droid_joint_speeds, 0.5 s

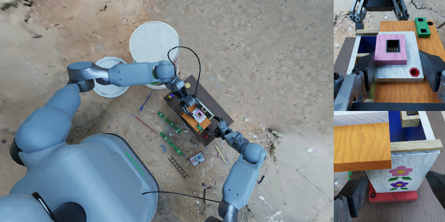R joints -23 58 -17 58 10 4 -72, 507 -82 227, -4 76 -64, 100 6 0, 72. L joints 30 -53 20 -79 -24 6 56, 471 -16 292, 5 -87 -49, -100 -6 0, 52. Camera 274 3 1205, 9 11 -99, 77 -64 0

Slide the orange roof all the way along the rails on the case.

[0.00, 0.00, 0.00, 0.00, 0.00, 0.00, 0.00, 0.39, -0.05, -0.04, 0.01, 0.07, 0.00, 0.01, 0.04, 0.89]
